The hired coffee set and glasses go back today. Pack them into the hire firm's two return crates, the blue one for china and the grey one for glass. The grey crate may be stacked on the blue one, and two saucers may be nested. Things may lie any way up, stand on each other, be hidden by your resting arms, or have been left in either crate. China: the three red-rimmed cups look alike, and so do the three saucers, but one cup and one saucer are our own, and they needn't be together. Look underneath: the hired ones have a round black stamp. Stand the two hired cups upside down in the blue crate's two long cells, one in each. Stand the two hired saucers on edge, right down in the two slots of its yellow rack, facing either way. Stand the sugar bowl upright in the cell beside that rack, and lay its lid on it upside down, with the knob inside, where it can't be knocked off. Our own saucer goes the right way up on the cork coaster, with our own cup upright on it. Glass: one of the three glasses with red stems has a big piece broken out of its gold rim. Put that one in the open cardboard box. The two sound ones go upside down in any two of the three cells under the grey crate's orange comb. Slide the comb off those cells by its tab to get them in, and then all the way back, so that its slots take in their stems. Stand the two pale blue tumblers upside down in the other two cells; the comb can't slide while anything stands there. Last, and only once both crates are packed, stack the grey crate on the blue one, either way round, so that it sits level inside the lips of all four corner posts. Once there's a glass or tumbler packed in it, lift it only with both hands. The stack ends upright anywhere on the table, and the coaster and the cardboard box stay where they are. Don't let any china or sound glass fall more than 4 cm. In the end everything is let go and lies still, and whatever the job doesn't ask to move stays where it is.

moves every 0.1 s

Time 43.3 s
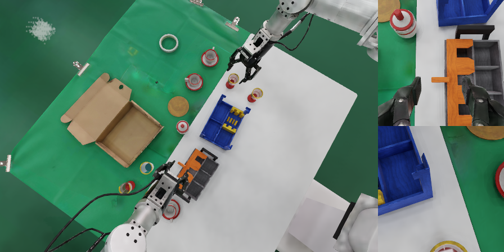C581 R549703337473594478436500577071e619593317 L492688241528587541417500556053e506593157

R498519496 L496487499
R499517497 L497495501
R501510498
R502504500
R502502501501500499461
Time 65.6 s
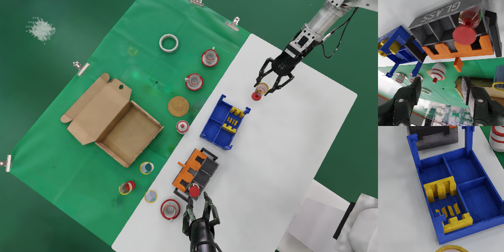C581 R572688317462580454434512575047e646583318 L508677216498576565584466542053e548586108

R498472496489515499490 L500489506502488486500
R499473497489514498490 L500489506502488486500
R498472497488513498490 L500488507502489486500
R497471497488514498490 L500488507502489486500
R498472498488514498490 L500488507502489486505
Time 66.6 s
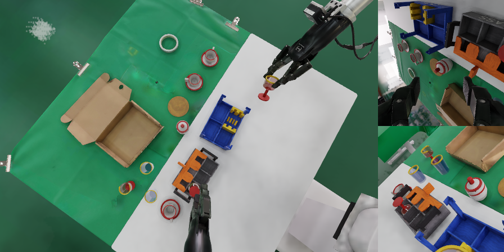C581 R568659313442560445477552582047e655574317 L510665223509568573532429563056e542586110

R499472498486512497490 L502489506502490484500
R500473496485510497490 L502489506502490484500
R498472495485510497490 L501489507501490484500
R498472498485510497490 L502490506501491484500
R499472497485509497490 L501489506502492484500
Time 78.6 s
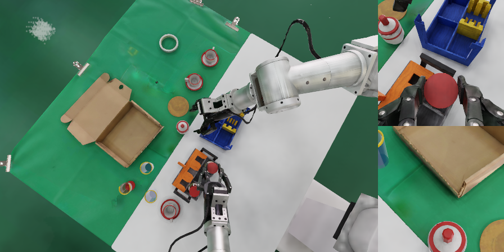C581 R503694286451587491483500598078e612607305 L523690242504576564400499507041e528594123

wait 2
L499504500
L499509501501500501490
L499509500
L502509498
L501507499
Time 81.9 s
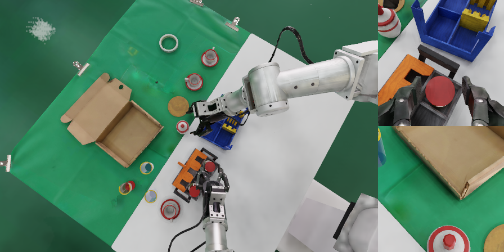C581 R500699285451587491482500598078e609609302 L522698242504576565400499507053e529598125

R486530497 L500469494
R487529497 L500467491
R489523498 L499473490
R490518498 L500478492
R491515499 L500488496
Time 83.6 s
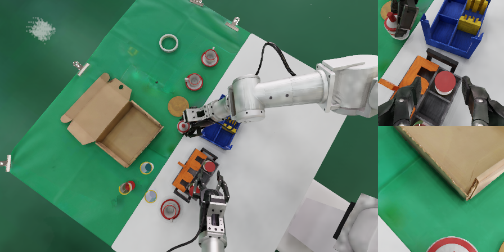C581 R493711283452587491482500598057e599611296 L519684236507579561401498514053e525587121

R501462499500494501490 L469498501491512504500
R504461499500490501490 L465496504493511505500
R506461499500487502490 L469497503494510504500
R506462502501488502490 L475498502493509503500
R511465500501487501490e509489515 L472498502493510502500
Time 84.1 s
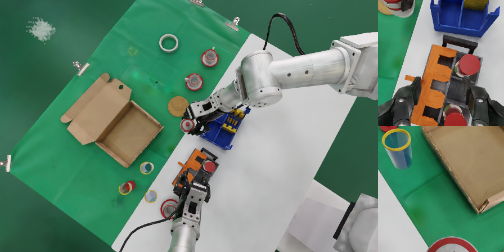C581 R498693281455587481462500592057e604604305 L505683236513587547406496534053e516591134

R515467497500485501490e510489514 L471498502493511502500
R514473498500489501490 L473498502494508502500
R519485499501490501490 L478498502495508502500
R528493493500488501490 L479499501495509501500
R534498494500488500490 L478498501494508501500
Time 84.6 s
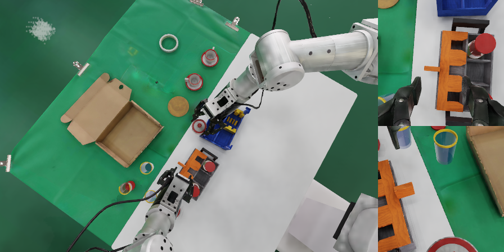C581 R510685278460587471441500581058e611600311 L493683235517592534414497551053e508591148

R534499493500487500490 L483498501495506501500
R534499493500487500490 L488499502497505501500
R534499493500488500490 L491500500497504501500
R520499496500494501490 L495500500
R519504496500493501490
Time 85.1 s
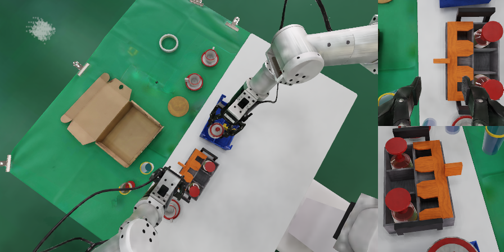C581 R525685274466587464426499567058e620598314 L488683236518594529417499556053e504590156

R526508493500488501490
R529510494500488499490
R522515495500490499490
R514519497500493500490
R511519498499495499490
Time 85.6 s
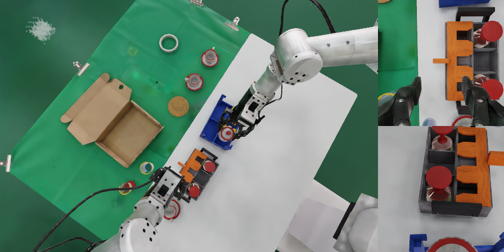C581 R536692272474587458415499552058e624599313 L488683236518594529417499556053e504590157

R509514497499496500490
R506511499500497500490
R504510499
R500508499
R499508499 Le498495498
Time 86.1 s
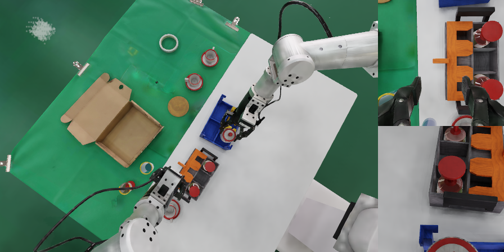C581 R538698271476587457413500549058e624600312 L489683236518594529418499557053e504590157

R499507500 Le497494498
R500507500 L497500499
R500507500
R499505500
R499502500
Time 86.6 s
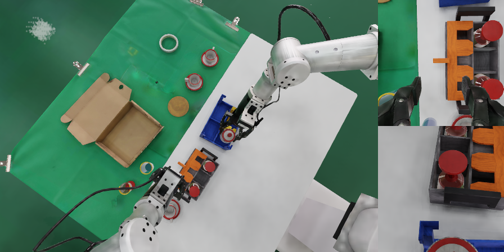C581 R538701271476587457413500549058e623601311 L488683236518594528418499557053e504589157

hold
hold
hold
hold
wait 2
R500505500
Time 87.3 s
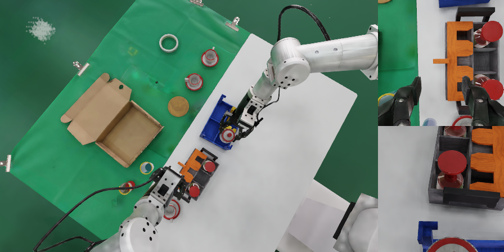C581 R538701271475587457413499549058e623602311 L488683236518594528418499557053e504588157

R500510499
R501513499
R500514500
R500513500
R501511500
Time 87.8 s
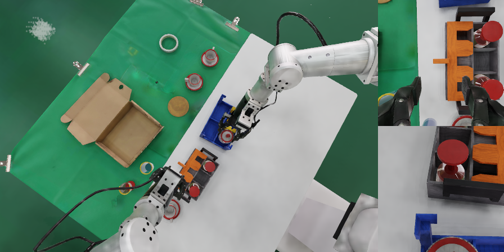C581 R538707271475587457413499549058e622604309 L488683236518594528418499557053e504588157

R501509500
R500507500
R500507499
R500508499
R501506499
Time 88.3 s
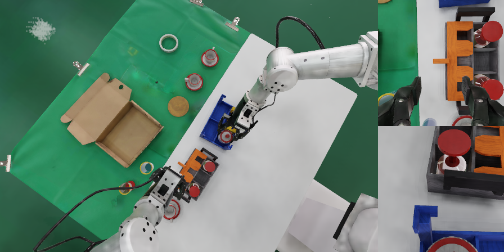C581 R538711271475587457413499549058e621605308 L488683236518594528418499557053e504588157

R500505499
R500506499
R500507499
R500507500
R500504500
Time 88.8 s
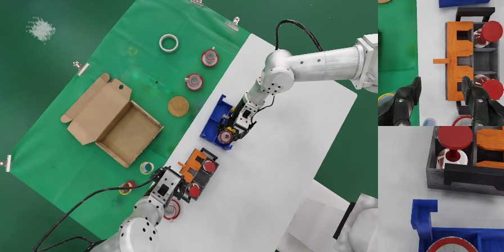C581 R538714271475587457413499549058e620606307 L488683236518594528418499557053e504588157

hold
hold
hold
R500499499499500500515
R500499499500500500515
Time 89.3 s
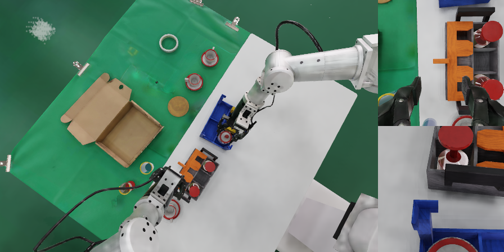C581 R538714271475587457413500549064e620607307 L488683236518594528418499557053e504588157

R500500501500500500512
hold
hold
hold
hold
R500490500 L502509502
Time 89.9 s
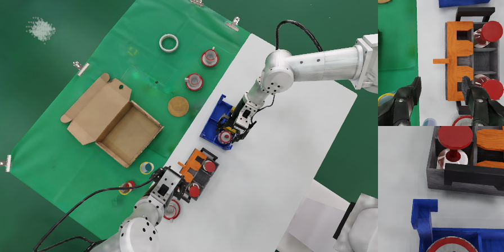C581 R538714270476587456413500549071e620606307 L488683236518594529417499556053e504589157

R500481500 L504517505
R499474502 L508527507
R499472503 L508531508
R501469506 L509532507
R502466509 L509531508
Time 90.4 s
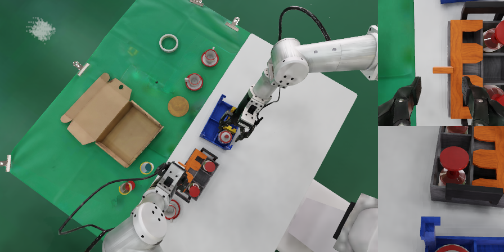C581 R539700272476587456413500549071e624601311 L490697240518594529417498556053e506594162

R502471508 L508526507
R501477507 L507521505
R501488504 L506518504
R499495502 L506517505
L504510503
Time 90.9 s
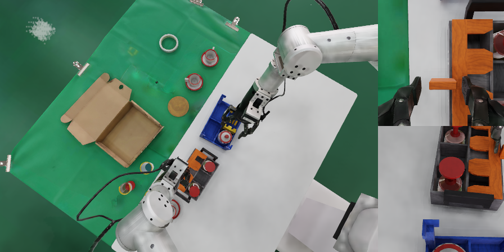C581 R540693274475587456413500549071e626598314 L492706243518594529417499556053e508598166

L503503501
L502501500500500500464
L502501500500500500464
L501501500500500500473
L500500500500500500484
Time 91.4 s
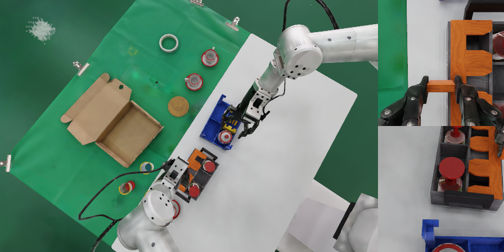C581 R540693274475587456413500549071e627597314 L493706243518594529417499556034e508598166

L500500500500500500484
L500500500500500500484
R502498501500504499494 L506500496
R504496502501507499494 L512501492
R508493503501512500483 L519501488
R510490502500515500486 L521501487
R508494500500509500491 L515501491
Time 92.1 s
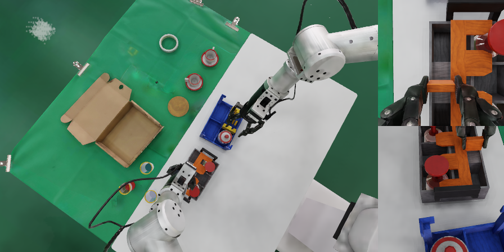C581 R543690276469587462423501564055e634595315 L498706239518594529417499555034e510599159

R507494500500508501489 L513501492
R507493502501511501491 L514501491
R509494501501510500494 L514501491
R504496498499505500500 L508500495
R504496500499505501495 L506500497
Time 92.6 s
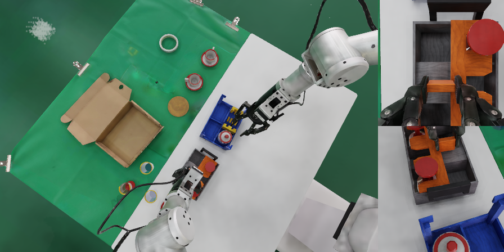C581 R546687276464587467433500575045e642591315 L504706235518594529417499556034e511599154

R504495502500508501495 L505501497
R507496501500508500500 L505501497
R505495500500507500500 L505500497
R503497500500504500500 L504500498
R503497499500504501500 L503501499
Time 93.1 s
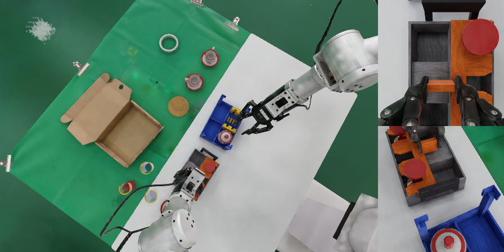C581 R548684278459587472444500583041e647588315 L505706234518594529417498556034e511599152

R504496501500506501500 L502501499
R504498499499503500500 L502501499
L502501499
L502501499
L502501499
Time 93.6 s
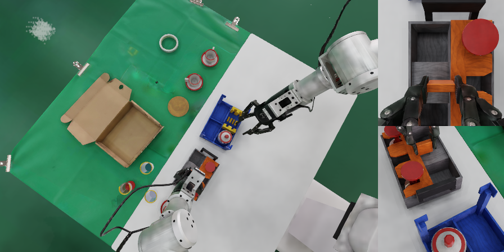C581 R549683278458587474448500585041e650587315 L505706234518594529417498556034e511599152

L502500499
L502500499
L502501499
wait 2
L501500499500500499522
L501500499500500499522
L499500500500500500518
L497499502501500501507
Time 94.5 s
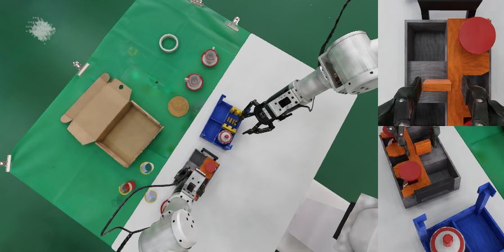C581 R549683278458587474448500586041e650587314 L506707234519594528417499556053e511599152

L498498503
L499498501
L498499501
R496508497 L498490501
R492516495 L499481500
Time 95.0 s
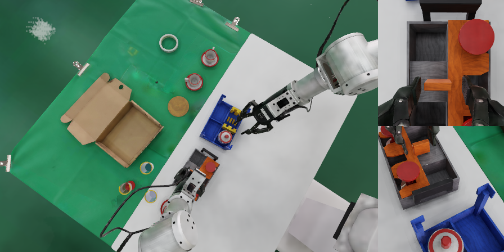C581 R547685278457587474448500585041e648589314 L506704234518594529417499556053e511598151

R490524491 L498474501
R488528490 L499472500
R489528489 L497467499
R489527490500500500500 L496464497
R494517494 L495477499
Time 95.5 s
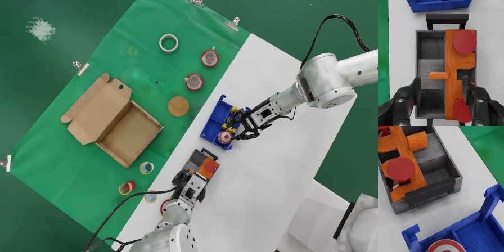C581 R541698273457586474448499586041e642599310 L505690233518594529417499556053e508592147

R497513495 L496484499
R495515496 L499483497
R494516494 L498488499
R495515495 L499496501
R498509497
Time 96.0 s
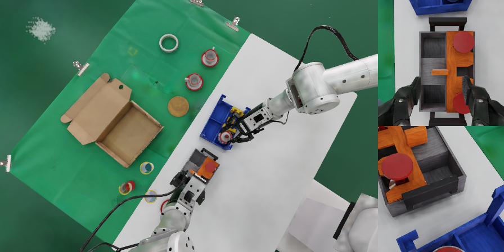C581 R538704271457586474448500586041e639604307 L504685232518594529417499556053e508590146

R500503499
R501501500500500500460
R501501500500500500460
R501501500500500499473
R502501500500500499486
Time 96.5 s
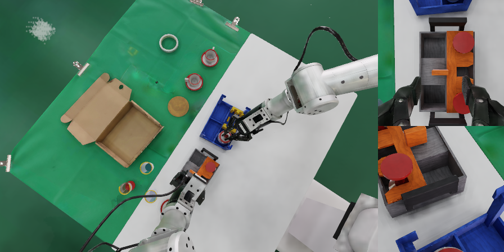C581 R538705271457586474448500586015e638604307 L504685232518594529417499556053e508590146

R502501500500500500486
R501501500500500500486
R501490500 L501494501503501500500
R501480500 L502488502507503500500
R496470500498501503490 L502481504512504500500
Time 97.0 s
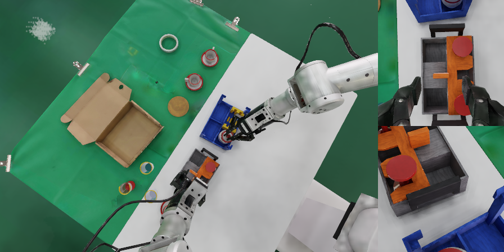C581 R539700271458587474449501586015e640602308 L505681233520591536419494559053e509588142

R493466499496502505490 L504476505515505500500
R491464499492504509490 L503474504516505500500
R489464497488505512490 L504473504516505500500
R491466500487505512490e525484500 L503474504516504501505
R491466501487506512490e523488497 L503474504516504501505
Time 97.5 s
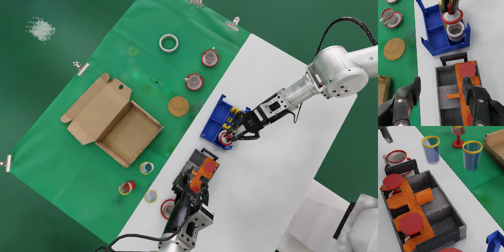C581 R535682268441571461453509588016e650594310 L508666237525576560426475563055e515583128

R491467503487506511490 L504474503516504501505
R493468502487505511490 L502475503517503502500
R492468503486506511490 L502476503516502502500
R493469502485505510490 L503477502516502502500
R492468500485504510490 L503475503516502502500
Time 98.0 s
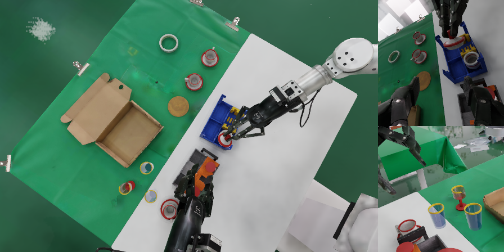C581 R530663266426545450456524587016e658595304 L511650240528554580433452556057e522581120

R491467501485504510490 L502477502516502502500
R492467500485503510490 L503476503516502503500e515512494
R492466500485503510490 L504476503516501503500
R491466500485503510490 L505473505517500503500
R491466500485502510490 L504475504517500502500
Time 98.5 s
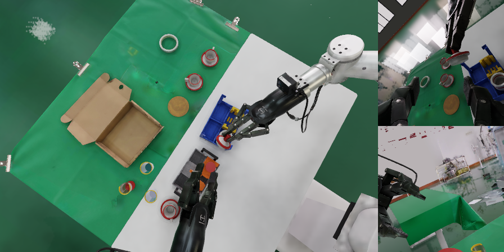C581 R527647264419518445454538580016e658603297 L513636243528531591438434542057e529585117

R491466500484501511490 L505476504516500502500
R490465500484501511490 L503477504515500503500
R491473501488501508490 L502485503511500502500
R494480501492500506490 L499493502506499500500
R495485502494500505490 L499496501503499500500
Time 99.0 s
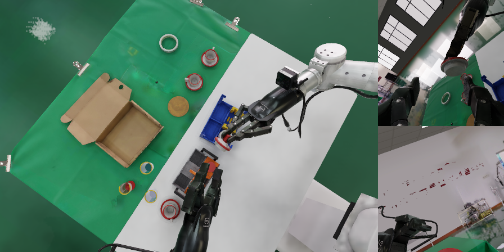C581 R524631263418490444446549569016e652611291 L515626245528510595441423526057e533593119

R496488502495501504490 L500497500502500501500
R496490501496501503490 L500497500
R497493501498500502490 L499498501501500500500
R498493502498500502490
R497491501497500502490
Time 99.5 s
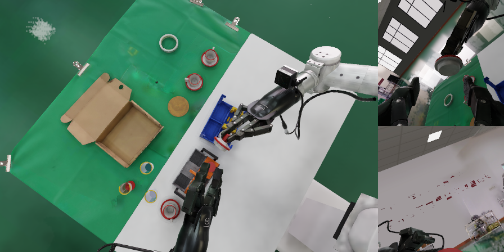C581 R523628263419484444445550567016e650613290 L516625245529509595442423525057e534593119

R497491500496501502490
R497491500496501503490
R499496501
R498498502
R498498502
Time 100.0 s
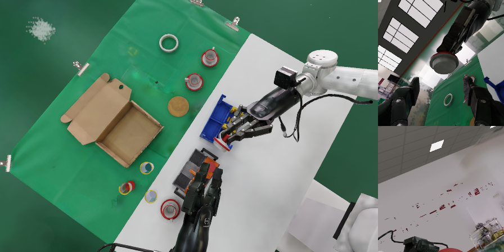C581 R522626262419479445443552564016e649614288 L516625245528509595442423524057e534594119

R499498502
R499498502
R499498502
R499498501
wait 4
L503501508
